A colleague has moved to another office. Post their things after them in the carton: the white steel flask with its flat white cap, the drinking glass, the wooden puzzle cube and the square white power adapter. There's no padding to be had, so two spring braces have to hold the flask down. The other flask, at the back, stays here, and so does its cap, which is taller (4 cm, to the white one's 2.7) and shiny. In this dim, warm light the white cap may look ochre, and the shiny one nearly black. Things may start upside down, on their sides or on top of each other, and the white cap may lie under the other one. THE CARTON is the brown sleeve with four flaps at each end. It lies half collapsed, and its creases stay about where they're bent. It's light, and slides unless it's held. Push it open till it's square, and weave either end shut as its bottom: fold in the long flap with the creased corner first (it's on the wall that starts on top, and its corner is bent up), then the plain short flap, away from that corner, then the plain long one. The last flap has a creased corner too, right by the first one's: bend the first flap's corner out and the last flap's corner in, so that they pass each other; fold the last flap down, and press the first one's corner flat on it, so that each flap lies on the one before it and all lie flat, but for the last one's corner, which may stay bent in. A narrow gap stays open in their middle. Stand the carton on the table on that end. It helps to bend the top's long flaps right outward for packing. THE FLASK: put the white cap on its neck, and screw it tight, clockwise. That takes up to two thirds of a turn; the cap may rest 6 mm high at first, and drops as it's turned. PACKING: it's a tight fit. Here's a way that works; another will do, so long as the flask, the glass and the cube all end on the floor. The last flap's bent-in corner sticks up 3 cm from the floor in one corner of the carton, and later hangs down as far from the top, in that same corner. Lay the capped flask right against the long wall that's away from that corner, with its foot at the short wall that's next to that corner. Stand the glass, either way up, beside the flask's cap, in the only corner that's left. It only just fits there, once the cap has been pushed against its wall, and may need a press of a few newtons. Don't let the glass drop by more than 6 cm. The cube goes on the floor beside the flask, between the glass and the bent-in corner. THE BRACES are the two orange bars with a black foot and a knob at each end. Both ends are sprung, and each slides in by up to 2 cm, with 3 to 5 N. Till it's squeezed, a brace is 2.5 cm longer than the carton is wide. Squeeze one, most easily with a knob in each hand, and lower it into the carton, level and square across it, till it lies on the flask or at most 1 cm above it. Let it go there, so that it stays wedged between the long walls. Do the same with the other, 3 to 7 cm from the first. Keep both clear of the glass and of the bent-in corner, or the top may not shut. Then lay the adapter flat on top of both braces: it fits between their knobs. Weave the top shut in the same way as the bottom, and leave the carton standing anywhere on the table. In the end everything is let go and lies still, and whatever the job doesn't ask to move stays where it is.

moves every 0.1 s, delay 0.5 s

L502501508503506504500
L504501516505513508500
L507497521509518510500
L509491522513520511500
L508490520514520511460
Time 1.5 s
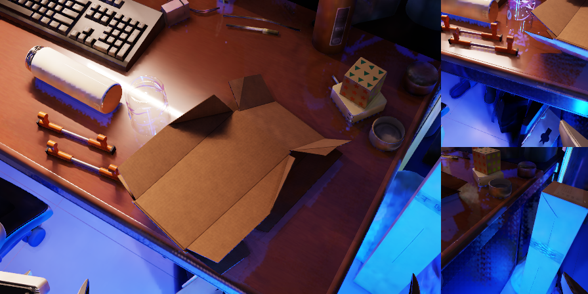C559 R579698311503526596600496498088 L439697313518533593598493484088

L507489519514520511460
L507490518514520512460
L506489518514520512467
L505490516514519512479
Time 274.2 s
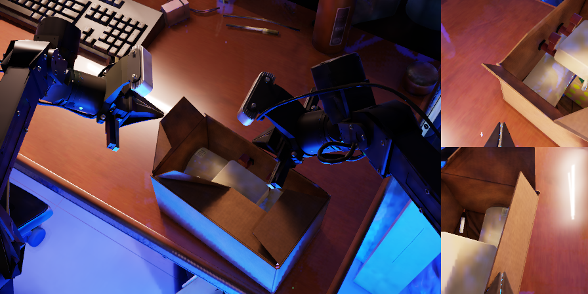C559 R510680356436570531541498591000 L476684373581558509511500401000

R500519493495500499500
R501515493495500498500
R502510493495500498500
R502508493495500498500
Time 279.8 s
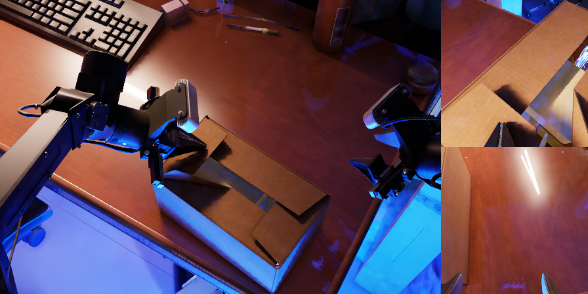C559 R552681355445566551569502572059 L493687359582556509510501400000

R500498500 L483489489506507505500
R500498500 L478487487506508508500
L472481484508509509500
L472487482509511513500
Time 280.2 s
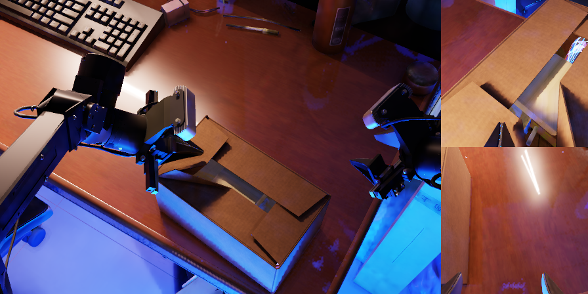C559 R552681355444566551569502572059 L491684356581558507505505400000

L474495481508513516500
L486508481508514517500
L496517481508514517500
L511526483509514514500
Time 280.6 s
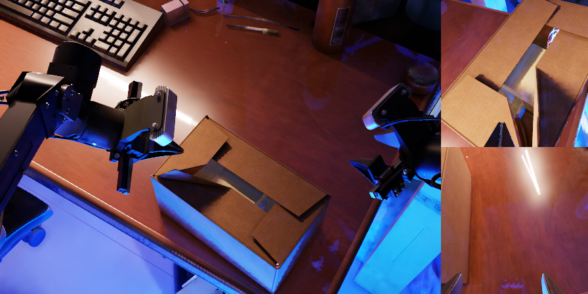C559 R552681355444566551569502573059 L483676351579561504494514401000

L520529485509514511500
L514520495507509507500
L510514504505505505500
L510513508505504505500
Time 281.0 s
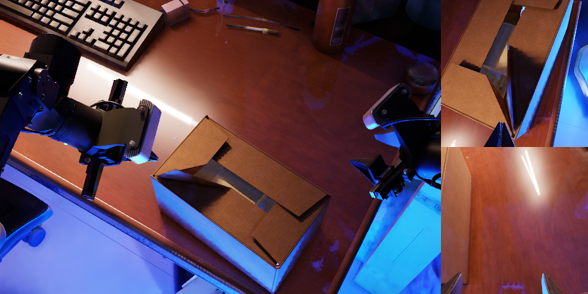C559 R552681355444565551569502573059 L476674345569573501476523406000

L510510515503503504500
L507505522501502503500
L502505525
L501509522
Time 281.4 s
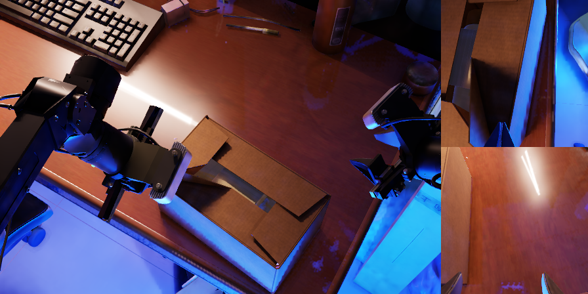C559 R552680355444565551569502573059 L482681339561579497460528413000

L500516519
L500521516
L497523510
L495523506
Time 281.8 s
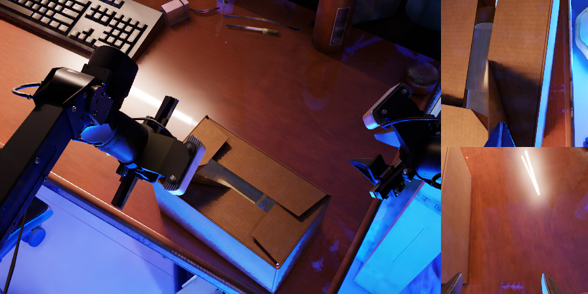C559 R552680355444565551569502573059 L486682344560580498456531416000

L493523503
L491524502
L491520502500499504500
L492518502500499506500
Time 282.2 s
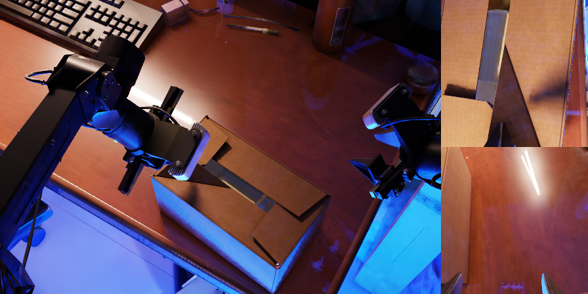C559 R552680355444565551569502573059 L487686350559581497455529416000

L494506502499499508500
L496494502499499508500
L496484498500499506500
L498477494501499502500
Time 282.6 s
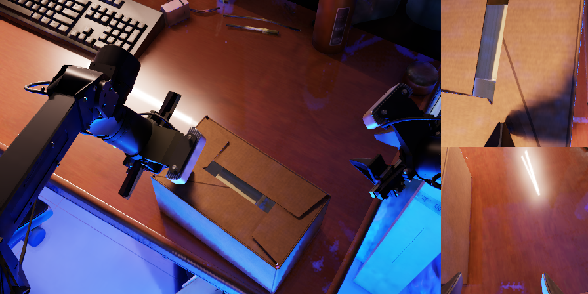C559 R552680355444565551569502573059 L487690351563577497457533416000

L490479485504499498500
L484482479507499496500
L483485481509499494500
L491492492507500496500
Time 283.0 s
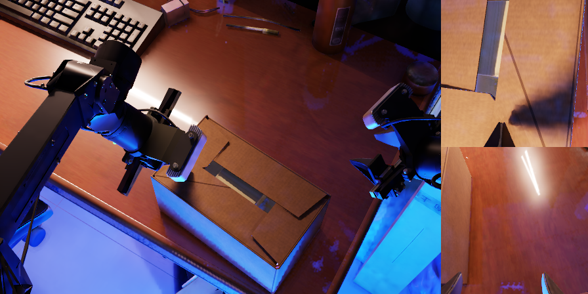C559 R552680355444565551569502573059 L486688352560580498455532416000

L494495495506501497540
L493496493505501497540
L492494492505500497540
L494494494504500497530
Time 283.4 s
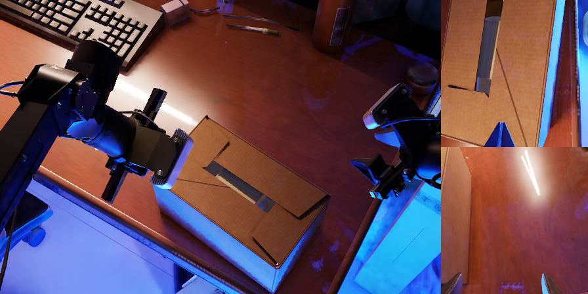C559 R552680355444565551569502573059 L482679345563578503458537418000

L496497496503500498517
L496499497502500498507
L496498497502500498500
L496498497503500498500
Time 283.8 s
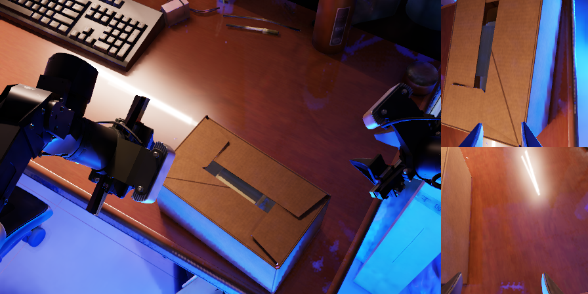C559 R552680355444565551569502573059 L479676341566574508459545421036

L496498496503500499500
L497499498
hold
L500503502
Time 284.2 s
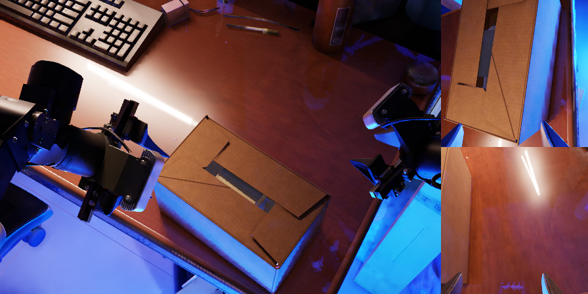C559 R552680355444565551569502573059 L477674339569572511461549422060

L500503502
L500503502
L500503502
L500503502
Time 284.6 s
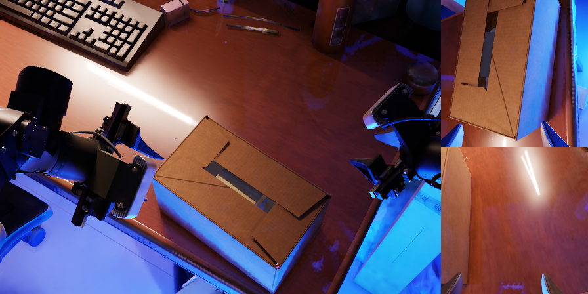C559 R552680355444565551569502573059 L476672337570570513461553424060

L500503502
L500503501
L500503501
hold
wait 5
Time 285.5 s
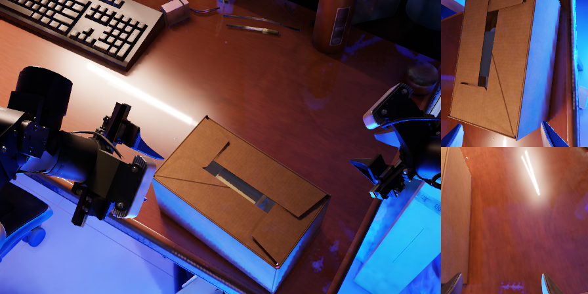C559 R552680355444565551569502573059 L476673338570570513461553424060

hold
hold
hold
hold
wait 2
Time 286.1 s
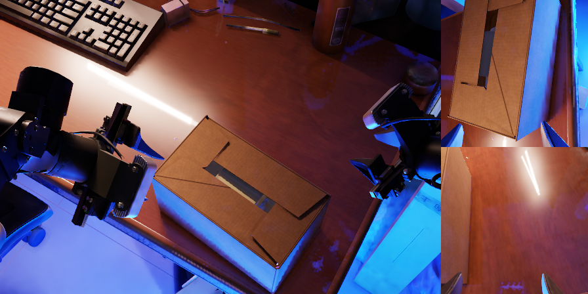C559 R552680355444565551569502573059 L476673338570570513461553424060

hold
hold
hold
hold
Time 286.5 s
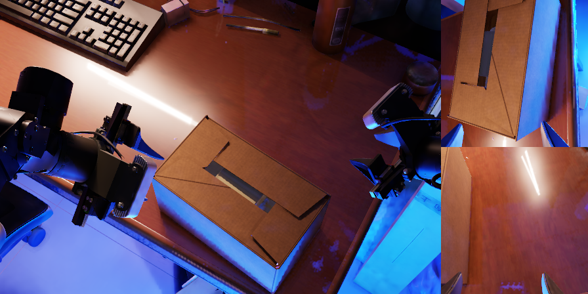C559 R552680355444565551569502573059 L476673338570570513461553424060

done
